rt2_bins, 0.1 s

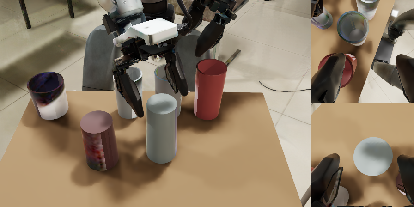R 411 -21 37, 56 31 -77, 48 -88 -1, 69. L 278 49 68, 12 -48 -87, -97 -24 0, 64. Camera 806 -57 374, -75 5 -66, 8 100 -1

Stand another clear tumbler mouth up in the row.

0 129 128 127 128 128 128 20 128 128 128 128 128 128 37
